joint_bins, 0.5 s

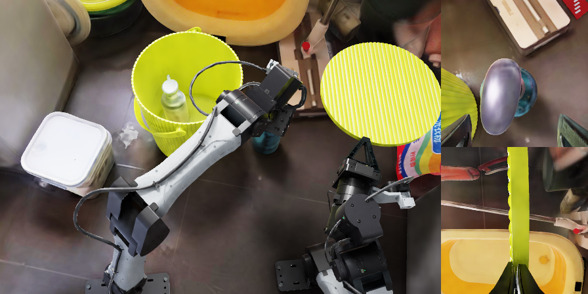R joints 11 12 31 -18 37 88, 198 -296 321, 90 -44 2, 1 -2 -100, 5. L joints -52 111 114 -58 -11 -15, 334 -138 249, 51 -32 -80, -54 -84 -1, 64. Camera -102 19 1032, 41 -4 -91, -10 -100 0

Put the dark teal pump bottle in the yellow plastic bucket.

128 128 128 128 128 128 0 130 136 124 141 129 130 165
